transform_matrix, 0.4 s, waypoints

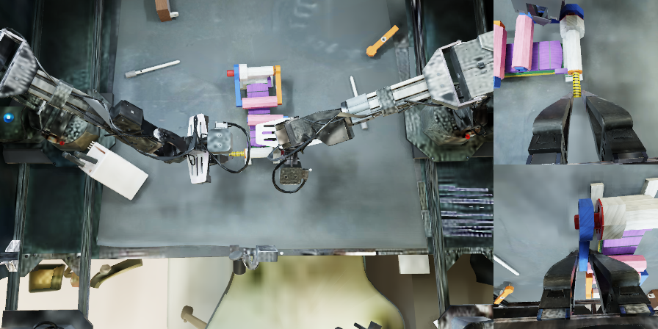R -29 -62 70, 25 0 -97, 1 100 0, 12. L -86 78 78, 2 -65 -76, -100 -3 0, 10. Camera -291 28 1039, 18 1 -98, -1 -100 -1
right matrix: -0.968 0.005 0.251 -0.029 0.005 1.000 -0.002 -0.062 -0.251 -0.001 -0.968 0.070; gripper: 0.012
left matrix: 0.024 -0.999 0.025 -0.086 -0.759 -0.034 -0.650 0.078 0.650 -0.003 -0.760 0.078; gripper: 0.010

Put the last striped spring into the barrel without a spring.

right matrix: -0.968 0.005 0.250 -0.029 0.004 1.000 -0.003 -0.062 -0.250 -0.001 -0.968 0.070; gripper: 0.000
left matrix: 0.022 -0.999 0.026 -0.086 -0.761 -0.034 -0.648 0.076 0.648 -0.006 -0.761 0.080; gripper: 0.000
